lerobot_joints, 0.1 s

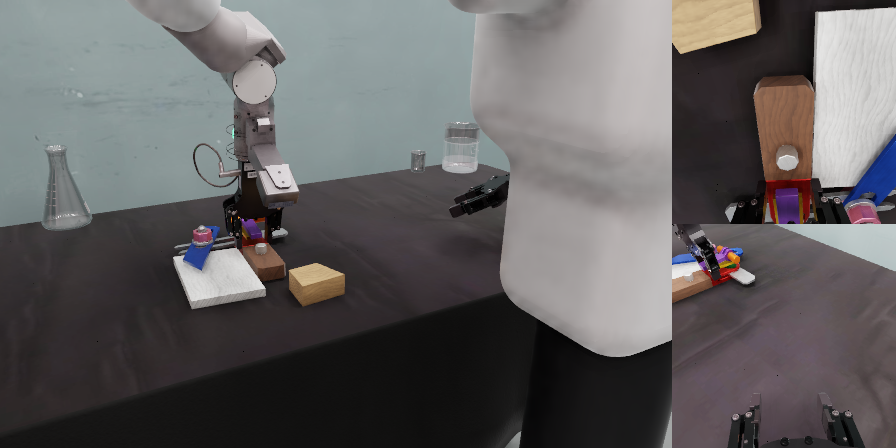R joints 34 78 -79 -119 55 -3 -5, 397 -151 71, 62 62 -47, 70 -71 0, 54. L joints -96 28 127 -75 28 -37 -39, 509 166 28, 17 -1 -99, 9 100 1, 42. Camera -321 454 366, 83 -44 -34, -46 -89 0
{"right_j1.pos": 34.3, "right_j2.pos": 78.0, "right_j3.pos": -78.9, "right_j4.pos": -118.9, "right_j5.pos": 55.3, "right_j6.pos": -2.7, "right_j7.pos": -4.9, "right_grip.pos": 75, "left_j1.pos": -96.1, "left_j2.pos": 27.6, "left_j3.pos": 127.0, "left_j4.pos": -75.3, "left_j5.pos": 28.1, "left_j6.pos": -37.0, "left_j7.pos": -39.4, "left_grip.pos": 58}

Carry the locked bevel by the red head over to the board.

{"right_j1.pos": 34.3, "right_j2.pos": 78.0, "right_j3.pos": -78.9, "right_j4.pos": -118.9, "right_j5.pos": 55.3, "right_j6.pos": -2.7, "right_j7.pos": -4.9, "right_grip.pos": 76, "left_j1.pos": -95.8, "left_j2.pos": 27.4, "left_j3.pos": 127.1, "left_j4.pos": -75.2, "left_j5.pos": 28.3, "left_j6.pos": -36.8, "left_j7.pos": -39.2, "left_grip.pos": 0}
